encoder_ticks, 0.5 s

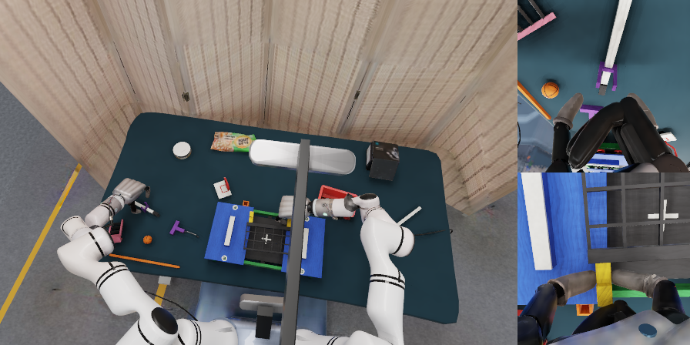R joints 82 -84 -23 -48 -120 63 43, 397 -68 106, -11 1 -99, 8 100 0, 13, tips 14 97 113, 4 114 148, -8 77 94, -25 82 78, -43 75 77. L joints -43 -74 35 -42 83 55 -43, 427 488 75, -16 -40 -90, 98 -20 -8, 57, tips 23 87 128, 44 135 145, 34 76 79, 51 74 70, 61 80 51. Camera 14 26 1205, 46 3 -89, 10 -99 2
2978,1091,1784,1505,680,2769,2540,13,14,97,113,4,114,148,-8,77,94,-25,82,78,-43,75,77,1557,1206,2445,1572,2987,2678,1561,57,23,87,128,44,135,145,34,76,79,51,74,70,61,80,51

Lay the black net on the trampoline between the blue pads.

2956,1058,1789,1526,697,2750,2530,0,14,96,113,4,114,148,-8,77,94,-25,82,78,-43,75,77,1557,1206,2445,1572,2987,2678,1561,63,23,88,127,44,135,145,34,76,79,51,74,70,61,80,51
